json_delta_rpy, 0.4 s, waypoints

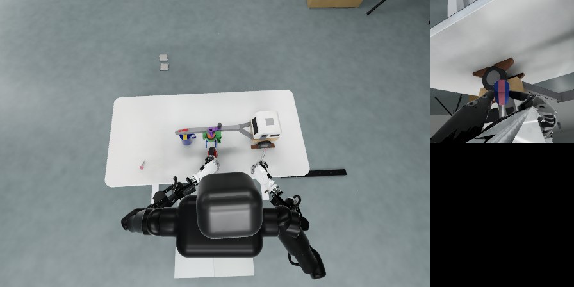R 280 -222 126, 73 -11 -68, 32 93 20, 19, tips -17 121 198, -18 160 214, -29 117 165, -49 121 160, -70 124 156. L 315 28 100, 71 -16 -68, 3 -97 25, 23, tips 19 108 206, 21 162 209, 30 114 158, 51 119 153, 72 125 149. Camera 2 26 1207, 35 -1 -94, 0 -100 1

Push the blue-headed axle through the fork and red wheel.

{"right": {"position": {"x": 17.2, "y": 27.1, "z": 26.4}, "rotation": {"roll": -9.7, "pitch": -11.5, "yaw": 21.5}, "grip": 0.00, "thumb": {"thumb_x": 0.0, "thumb_y": -0.4, "thumb_z": 0.2}, "index": {"index_x": 0.0, "index_y": 0.3, "index_z": 0.0}}, "left": {"position": {"x": 13.6, "y": 1.4, "z": -35.4}, "rotation": {"roll": 10.0, "pitch": 8.7, "yaw": 7.6}, "grip": 0.00, "thumb": {"thumb_x": -0.1, "thumb_y": -0.2, "thumb_z": 0.0}, "index": {"index_x": 0.0, "index_y": -0.2, "index_z": 0.0}, "middle": {"middle_x": -0.1, "middle_y": 0.0, "middle_z": -0.2}}}
